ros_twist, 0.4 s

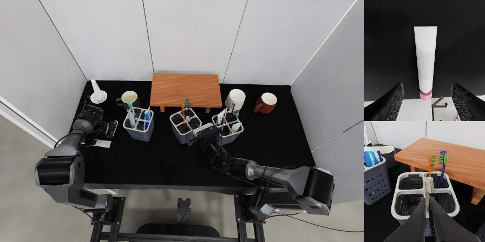R 281 -63 175, 83 43 -34, 46 -89 0, 3. L 285 390 83, 4 34 -94, -99 10 0, 63. Camera -95 10 883, 50 -2 -87, -1 -100 2

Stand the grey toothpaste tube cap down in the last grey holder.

right_twist: {linear: {x: 0.000, y: 0.000, z: 0.000}, angular: {x: 0.00, y: 0.00, z: 0.00}}
right_gripper: {position: 0.003}
left_twist: {linear: {x: -0.001, y: 0.000, z: -0.004}, angular: {x: 0.00, y: 0.00, z: 0.00}}
left_gripper: {position: 0.064}
